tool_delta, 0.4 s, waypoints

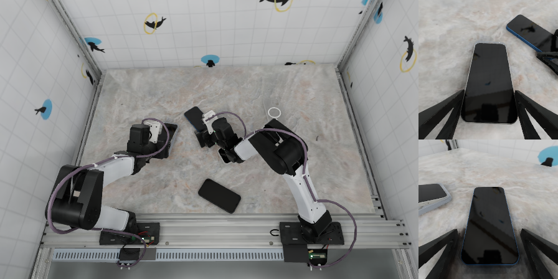R -62 939 587, -52 47 71, 81 -1 59, 93. L -238 905 498, 19 74 65, 98 -7 -21, 72. Camera 951, -4 87 49, 100 5 0

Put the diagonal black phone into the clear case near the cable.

R497499500501499500499 L501499514500502500497
